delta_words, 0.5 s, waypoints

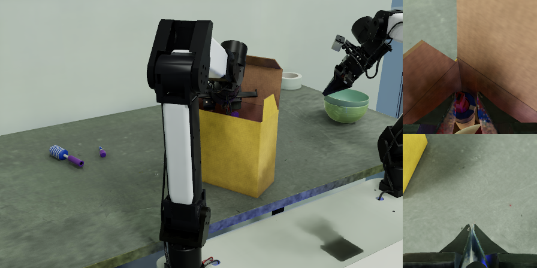R 336 392 1239, -61 77 20, 30 -1 95, 0. L 43 409 1169, -11 62 77, 99 1 13, 20. Camera 592, 0 38 92, 100 0 0

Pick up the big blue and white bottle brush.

R right 0 tipaway 0 L left 8 up 77 near 40 tipnear 5 cw 20 close 1
